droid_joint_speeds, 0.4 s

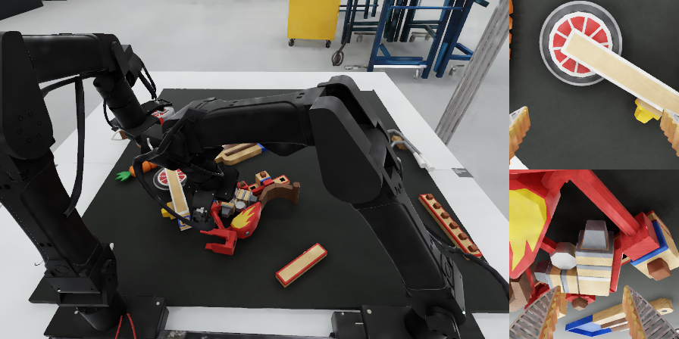R joints 68 129 111 -70 26 -100, 241 95 111, 41 -14 -90, 24 97 -4, 40. L joints 2 93 79 -65 7 35, 331 277 172, 18 -11 -98, -56 -83 0, 89. Camera -195 -3 566, 75 4 -66, 4 -100 -1

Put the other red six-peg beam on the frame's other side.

[0.00, 0.00, 0.01, 0.00, 0.00, 0.00, 0.57, 0.00, 0.00, 0.00, 0.00, 0.00, 0.00, 0.02]
